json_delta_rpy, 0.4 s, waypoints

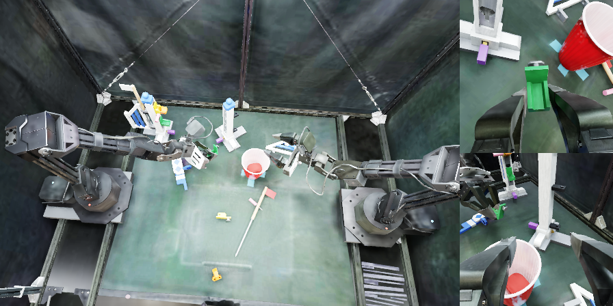R 184 -101 179, 44 87 -21, 89 -45 1, 60. L 169 93 93, 32 -70 -64, -67 -64 37, 22. Camera -229 14 984, 42 2 -91, 8 -100 1

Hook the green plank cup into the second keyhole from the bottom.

{"right": {"position": {"x": 0.0, "y": 0.0, "z": -0.2}, "grip": 1.00}, "left": {"position": {"x": 65.7, "y": 7.8, "z": 10.5}, "rotation": {"roll": 4.0, "pitch": -21.9, "yaw": -5.4}, "grip": 0.00}}
